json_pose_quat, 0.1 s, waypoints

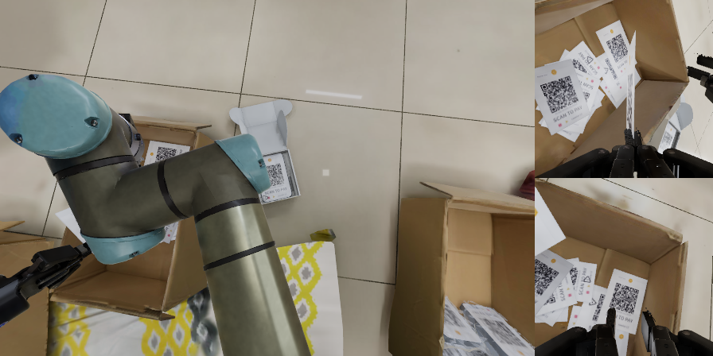R 670 260 251, 15 38 -91, 97 11 20, 30. L 460 321 265, 52 -43 -74, 56 -48 67, 2. Camera 548 -55 711, 14 1 -99, 2 -100 -1
{"right": {"position": [0.670, 0.260, 0.251], "rotation": [0.070, -0.637, -0.742, -0.198], "gripper": 0.030}, "left": {"position": [0.460, 0.321, 0.265], "rotation": [0.324, 0.846, 0.393, 0.156], "gripper": 0.002}}

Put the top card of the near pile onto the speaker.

{"right": {"position": [0.686, 0.218, 0.299], "rotation": [0.097, -0.650, -0.662, -0.360]}, "left": {"position": [0.459, 0.321, 0.266], "rotation": [0.325, 0.846, 0.393, 0.156], "gripper": 0.000}}
